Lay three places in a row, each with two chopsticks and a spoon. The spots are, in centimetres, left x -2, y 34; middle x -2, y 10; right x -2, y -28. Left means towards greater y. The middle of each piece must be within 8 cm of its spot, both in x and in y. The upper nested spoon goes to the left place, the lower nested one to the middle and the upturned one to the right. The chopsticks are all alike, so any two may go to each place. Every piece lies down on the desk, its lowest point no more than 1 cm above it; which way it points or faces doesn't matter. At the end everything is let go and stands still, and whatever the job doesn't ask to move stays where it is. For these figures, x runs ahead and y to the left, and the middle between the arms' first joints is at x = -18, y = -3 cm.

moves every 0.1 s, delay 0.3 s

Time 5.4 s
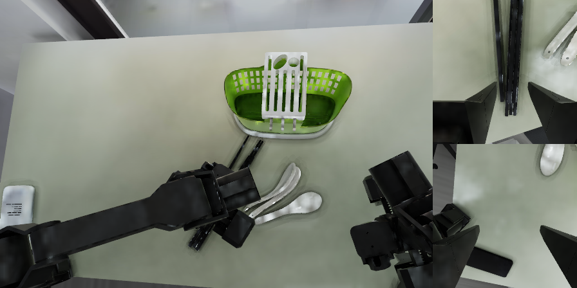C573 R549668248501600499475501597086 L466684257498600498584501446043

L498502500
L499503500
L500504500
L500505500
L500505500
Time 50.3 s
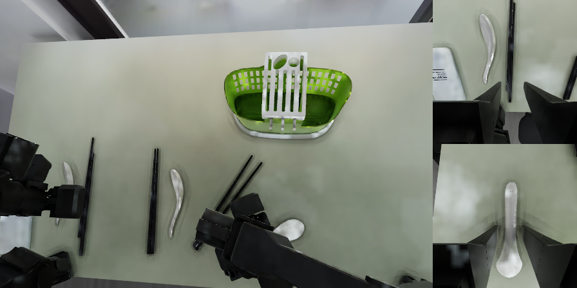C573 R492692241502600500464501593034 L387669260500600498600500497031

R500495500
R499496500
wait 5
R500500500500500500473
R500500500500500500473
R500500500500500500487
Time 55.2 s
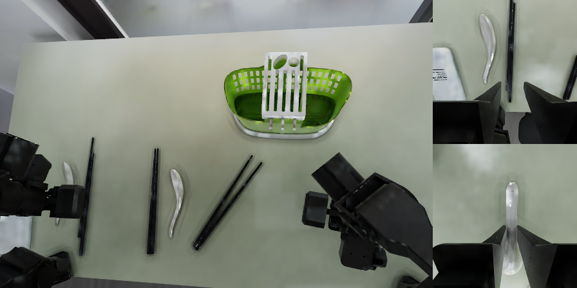C573 R537684253501600499401501516011 L387669260500600498600500497031

R506501499500495500490
R503501499500496500490
hold
hold
hold
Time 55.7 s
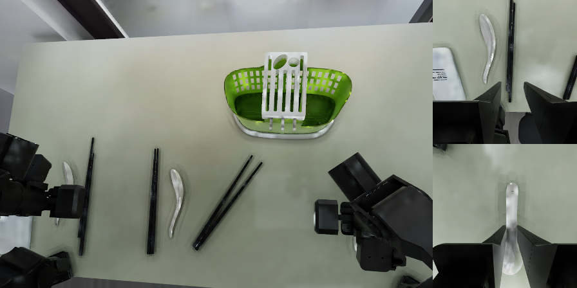C573 R541685252501600499400501505011 L387669260500600498600500497031

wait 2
R500506500
R501512500
R501515500
R500509499
R500507499
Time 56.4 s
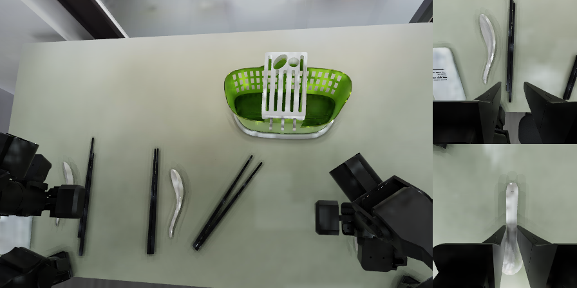C573 R541687252501600499400501505011 L387669260500600498600500497031

R500507500
R500506499500500500526
R500502500500500500526
R500501500500500500522
hold
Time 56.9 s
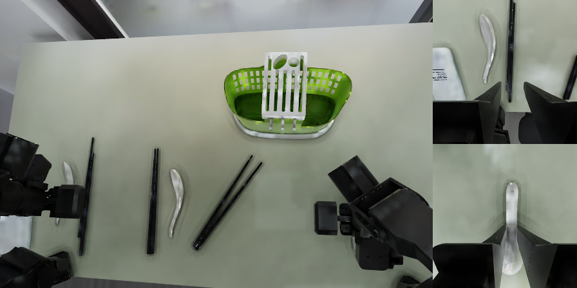C573 R541691252501600499400501504014 L387669260500600498600500497031

hold
hold
hold
hold
R500477500
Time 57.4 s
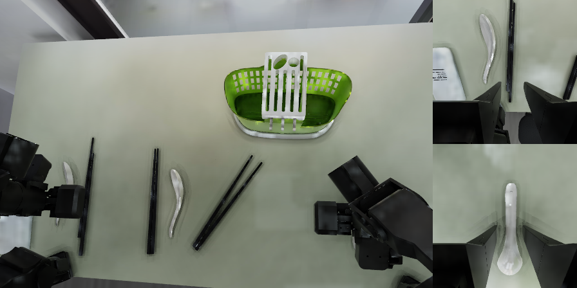C573 R541691252501600499400501504035 L387669260500600498600500497031

R500455500
R501466499
R501489498
hold
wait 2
R498499501
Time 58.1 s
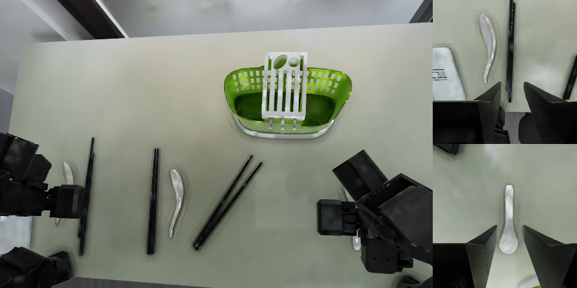C573 R541680252501600499400501504035 L387669260500600498600500497031

R493496505500502500500
R484493511500505500500
R476491515500508500500
R467489517500509500500
R459489518500511500500
R452491518500512500500
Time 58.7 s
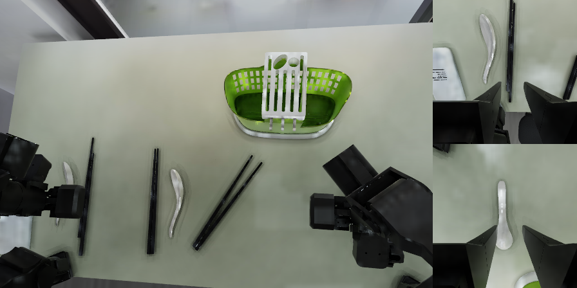C573 R535677256501600499401501510035 L387669260500600498600500497031

R446495517500513500500
R441498513500513500500
R438502508500513500500
R436505503500514500500
R438509497499514500500
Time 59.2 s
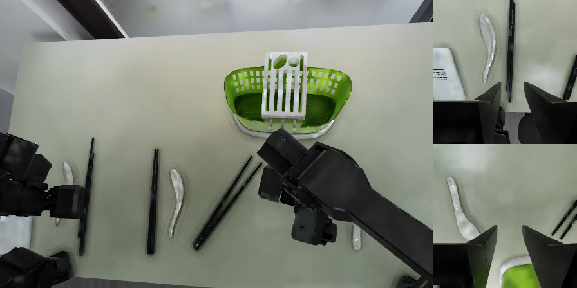C573 R510674265501600499405501530035 L387669260500600498600500497031

R441512492500513500500
R447514489500511499500
R454514487500510499500
R464513487500508500500
R474511490500506500500
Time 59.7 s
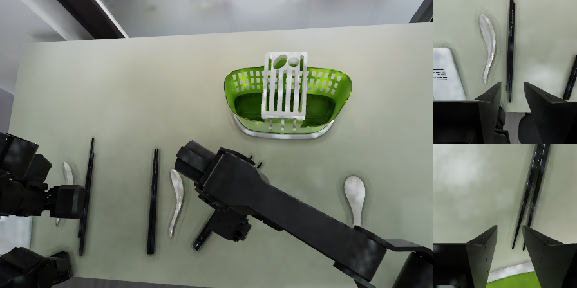C573 R480680263501600499414502551035 L387669260500600498600500497031

R484507494500504500500
R494503498
hold
hold
hold
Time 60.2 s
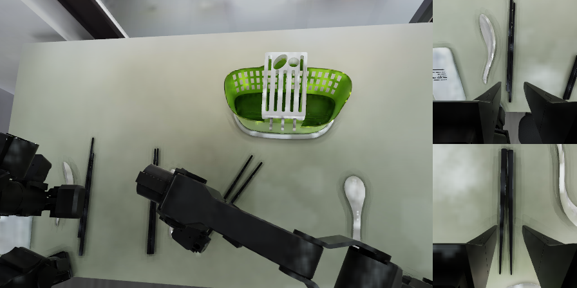C573 R468684258502600499419502558035 L387669260500600498600500497031

hold
R501506498
R502511496
R502513496
R501511498
R500510500
R500510500
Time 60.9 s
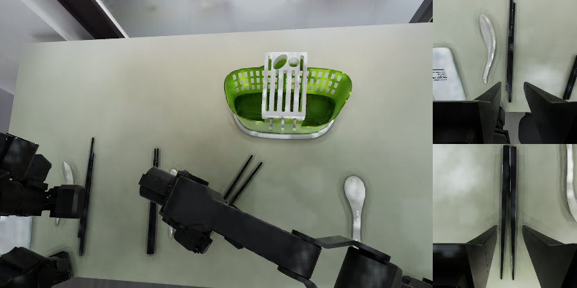C573 R469688257503600499419503559035 L387669260500600498600500497031

R500509500
R500505500500499500473
R500502500500499500473
R500501500500500500486
hold
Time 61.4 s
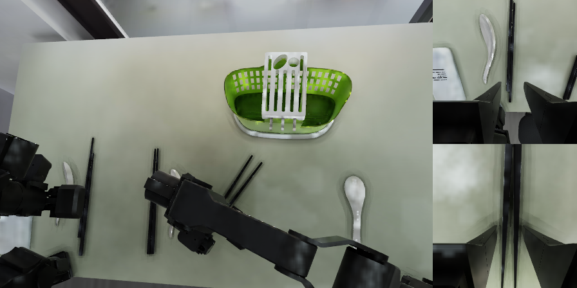C573 R469692257502600499419502559022 L387669260500600498600500497031

hold
hold
R503487488500500500505
R506473476
R505465471
R505464472
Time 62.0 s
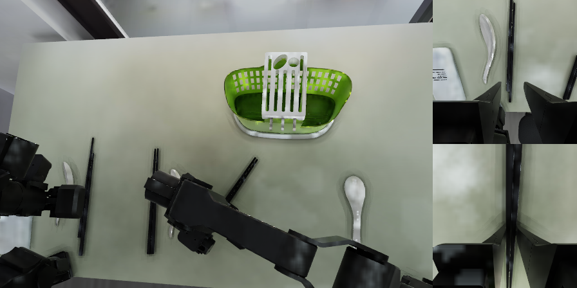C573 R470691256502600500419502558011 L387669260500600498600500497031

R503479484
R500492495
hold
hold
hold
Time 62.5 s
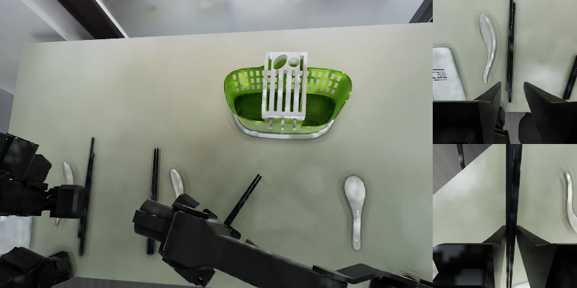C573 R472678246502600500419502559011 L387669260500600498600500497031

hold
R503499502500499500500
R510499505500497500500
R520498509500493500500
R530498513500490500500
R540498514500488500500
R546499514500486500500
